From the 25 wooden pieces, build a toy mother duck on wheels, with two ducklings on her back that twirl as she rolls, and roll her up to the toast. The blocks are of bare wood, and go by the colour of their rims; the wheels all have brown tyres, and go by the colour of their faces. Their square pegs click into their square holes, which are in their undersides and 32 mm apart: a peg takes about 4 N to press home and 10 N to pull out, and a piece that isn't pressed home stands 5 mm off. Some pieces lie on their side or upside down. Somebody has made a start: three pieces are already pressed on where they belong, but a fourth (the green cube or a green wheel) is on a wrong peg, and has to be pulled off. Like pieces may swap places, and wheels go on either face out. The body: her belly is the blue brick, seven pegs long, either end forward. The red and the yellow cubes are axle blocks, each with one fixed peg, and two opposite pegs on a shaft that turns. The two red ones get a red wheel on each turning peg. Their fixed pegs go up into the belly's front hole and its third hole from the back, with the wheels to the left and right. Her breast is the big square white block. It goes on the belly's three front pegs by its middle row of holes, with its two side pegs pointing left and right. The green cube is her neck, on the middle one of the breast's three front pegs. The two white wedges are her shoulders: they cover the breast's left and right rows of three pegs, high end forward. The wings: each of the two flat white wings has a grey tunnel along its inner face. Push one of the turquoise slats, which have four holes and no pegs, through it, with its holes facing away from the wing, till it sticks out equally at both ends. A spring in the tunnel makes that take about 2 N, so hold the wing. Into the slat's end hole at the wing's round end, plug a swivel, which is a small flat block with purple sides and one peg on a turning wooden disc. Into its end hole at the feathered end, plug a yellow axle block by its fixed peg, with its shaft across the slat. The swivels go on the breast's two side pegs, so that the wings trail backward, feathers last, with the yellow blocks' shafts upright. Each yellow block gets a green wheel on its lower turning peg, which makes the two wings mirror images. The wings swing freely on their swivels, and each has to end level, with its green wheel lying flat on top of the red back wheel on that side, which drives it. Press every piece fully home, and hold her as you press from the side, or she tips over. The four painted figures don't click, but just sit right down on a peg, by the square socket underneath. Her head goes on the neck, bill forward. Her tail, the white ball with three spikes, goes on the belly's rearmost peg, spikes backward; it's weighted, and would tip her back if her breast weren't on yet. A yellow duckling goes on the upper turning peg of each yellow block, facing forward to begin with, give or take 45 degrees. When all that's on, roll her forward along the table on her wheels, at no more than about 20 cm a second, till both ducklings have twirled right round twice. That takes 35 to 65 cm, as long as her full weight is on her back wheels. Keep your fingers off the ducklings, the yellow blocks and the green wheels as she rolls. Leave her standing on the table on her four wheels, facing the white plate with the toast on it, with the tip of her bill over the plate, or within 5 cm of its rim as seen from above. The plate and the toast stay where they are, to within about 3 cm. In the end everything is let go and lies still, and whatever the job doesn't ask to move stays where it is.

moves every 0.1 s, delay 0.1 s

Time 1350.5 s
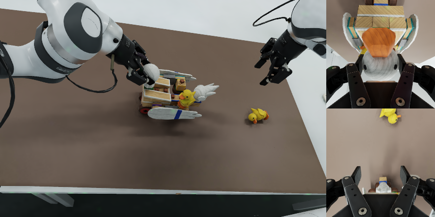C556 R604624369490599500501500400072e612538250 L517633365570571503495500600063e416543268

L500511501
L500510501
L501508502
L501507503
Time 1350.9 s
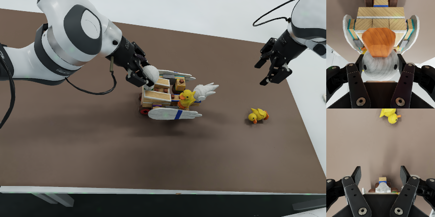C556 R604624369490599500501500400072e612538250 L517634364571571503495501600063e416543268

L501506503
L501506503
L501506503
L501506503
L501506503
L501509503
L501511503
L501511503
L501511503
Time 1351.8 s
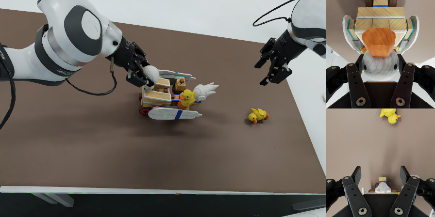C556 R604624369490599500501500400072e612538250 L517634364571571503495500600063e416543268

L500511503
L500511503
L499511503
L499511503
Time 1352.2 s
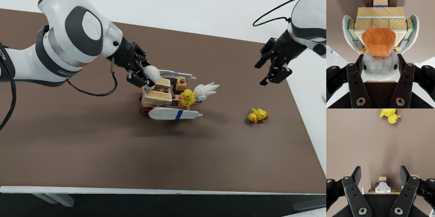C556 R604624369490599500501500400072e612538251 L518634364571570504495500600063e416543268

L499511503
L499511503
L499511503
L499511503
L498511503
L498511503
L498511503
R504509500497498496500 L498511503
R509518499493496492500 L498511503
R519539498486491481494 L498511503
R527557499479486473494 L498511503
R532572502473483466494 L498511503
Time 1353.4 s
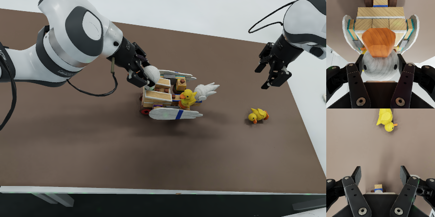C556 R609631367504600491508491401066e610538258 L518634364571570504495500600063e416543268

R535581505469482463500 L498511503
R535580506469484465500 L498511503
R534576507470485467500 L498511503
R528559505477490475500 L498511503
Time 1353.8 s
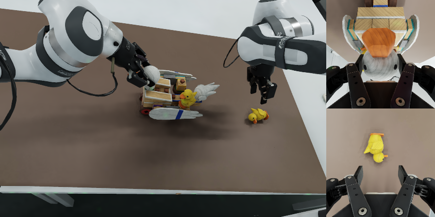C556 R621656365542584467518456412066e603543280 L518634364571570504495500600063e416543268

R523543503484493481500 L498511503
R515523502492497488500 L498511503
R510508500497499493500 L498511503
R505497501500500496500 L498511503
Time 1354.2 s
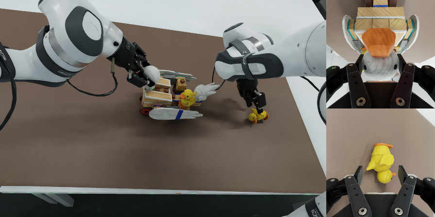C556 R627669365555572458516442420066e599551295 L518634364571570504495500600063e416543268

R504493501502500496500 L498511503
R503493501502500497500 L498511503
R502493500501500497500 L498511503
R502493500501500497500 L498511503
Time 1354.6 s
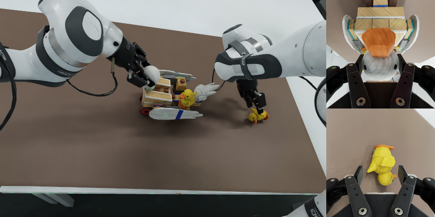C556 R627669365556572458516442420065e599551296 L518634364571570504495500600063e416543268

R501493500501500497500 L498511503
R501494500502500497500 L498511503
R499495499 L498511503
R499496498 L498511503
R499498498 L498511503
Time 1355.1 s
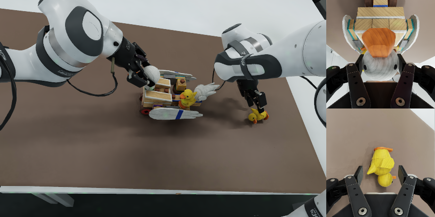C556 R627668366557571459514442419065e599551296 L518634364571570504495500600063e416543268

R500499497 L498511503
R501501497 L498511503
R501501497 L498511503
R500501497 L498511503
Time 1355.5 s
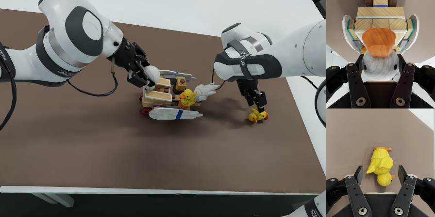C556 R627667366557571459514442419065e598551295 L518634364571570504495500600063e416543268

R500501499 L498511503
L498511503
L498511503
L498511503
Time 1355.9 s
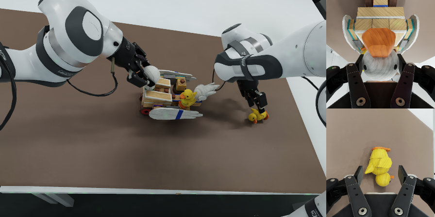C556 R628667365557571459514442419065e599551295 L518634364571570504495500600063e416543268

L498511503
L498511503
L498511503
L498511503
L498511503
L498511503
L498511503
L498511503
L498511503
L498511503
R503504497 L498511503
R506508496 L498511503
R506508496 L498511503
R507508495 L498511503
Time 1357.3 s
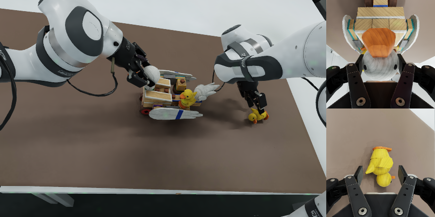C556 R628669365558571460515443419065e599551295 L518634364571570504495500600063e416543268

R508507496 L498511503
R508507496 L498511503
R507506497 L498511503
R507506497 L498511503
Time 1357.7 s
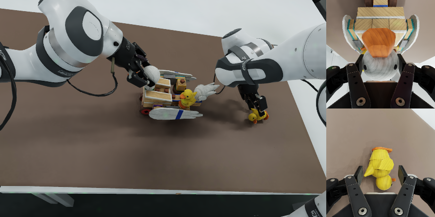C556 R629671363558571460515443419065e599550295 L518634364571570504495500600063e416543268

R508506498 L498511503
R507506498 L498511503
R507505499 L498511503
R506504499 L498511503
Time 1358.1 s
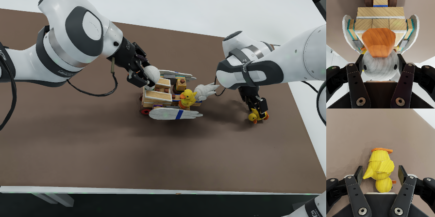C556 R631672363558571460515443419065e599550295 L518634364571570504495500600063e416543268

R505503500 L498511503
R504502500 L498511503
R504502501 L498511503
R504501501 L498511503
R503501501 L498511503
